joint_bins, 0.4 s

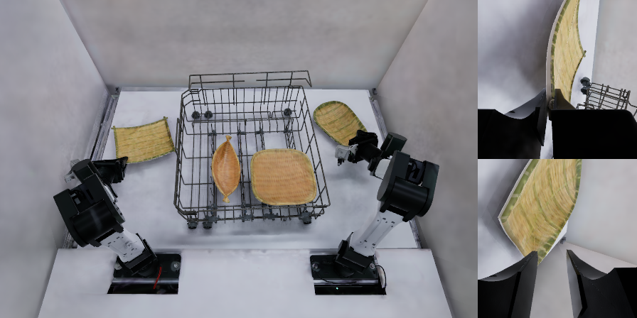R joints -26 104 45 24 -42 -112, 448 -422 78, 84 33 -43, 41 12 90, 32. L joints 36 89 26 33 25 -66, 349 434 64, 88 12 -46, 47 -10 88, 8. Camera -194 28 952, 53 -1 -85, 0 -100 1

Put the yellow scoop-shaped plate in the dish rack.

128 128 129 127 128 129 91 128 129 128 129 128 128 0
